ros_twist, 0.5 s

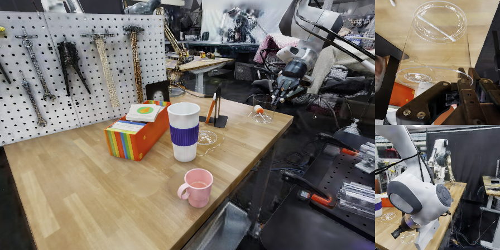R 372 -133 99, 5 69 -73, -100 -1 -7, 10. Camera 111 532 346, 67 -58 -46, -67 -75 -2

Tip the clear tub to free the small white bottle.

twist: {linear: {x: 0.000, y: -0.001, z: 0.001}, angular: {x: 0.00, y: 0.00, z: 0.00}}
gripper: {position: 0.000}
